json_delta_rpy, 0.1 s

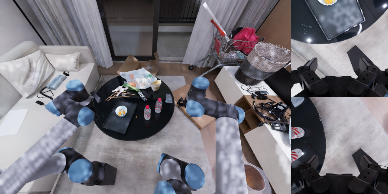R 358 -319 335, 3 -2 -100, -67 -74 -1, 85. L 325 328 309, -4 1 -100, -68 -73 2, 85. Camera -49 -62 1000, 62 3 -78, 4 -100 -1

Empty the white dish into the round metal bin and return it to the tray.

{"right": {"position": {"x": 14.1, "y": 14.5, "z": -2.2}, "rotation": {"roll": -0.2, "pitch": -0.8, "yaw": -1.8}}}
